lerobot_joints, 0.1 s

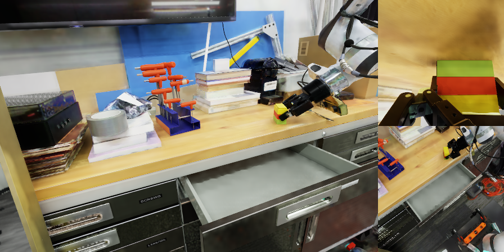R joints -26 24 0 -108 62 113 -126, 633 -105 369, 35 72 -60, -89 46 3, 70. Camera 89 381 598, 91 -23 -35, -27 -96 -8
{"j1.pos": -25.8, "j2.pos": 24.2, "j3.pos": -0.3, "j4.pos": -108.0, "j5.pos": 61.5, "j6.pos": 113.4, "j7.pos": -125.7, "grip.pos": 79}

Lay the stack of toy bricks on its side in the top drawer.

{"j1.pos": -25.3, "j2.pos": 24.2, "j3.pos": -0.3, "j4.pos": -108.1, "j5.pos": 61.5, "j6.pos": 115.5, "j7.pos": -126.0, "grip.pos": 33}
